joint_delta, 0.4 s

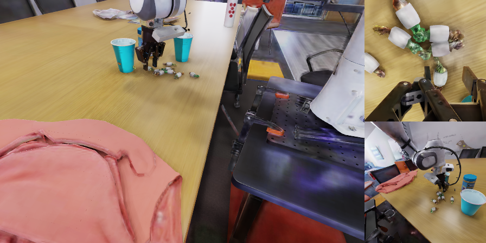R joints 2 48 -13 -103 19 156 -9, 654 -131 26, 11 -4 -99, 27 96 -1, 48. Camera 189 584 378, 31 -74 -60, -90 -43 5

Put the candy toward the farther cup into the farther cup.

R485523508527510511481499
